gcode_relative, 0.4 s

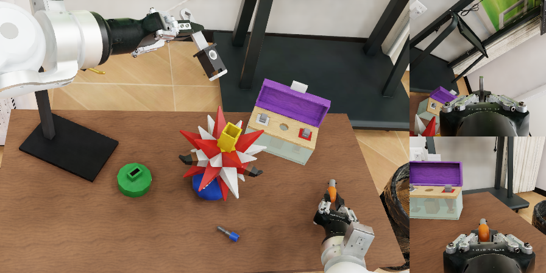R 446 -297 303, 86 -35 -38, -38 -93 0, 20. L 547 65 684, 45 -86 -24, -35 -42 84, 7. Camera 3 199 1130, 58 -21 -79, -13 -98 16

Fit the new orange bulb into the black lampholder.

T1 G91 G1 X-3.7 Y31.8 Z48.0 A1.2 B-4.3 C6.8 S0.0
T2 G91 G1 X0.4 Y-1.1 Z5.6 A-3.4 B-2.6 C-2.8 S0.0
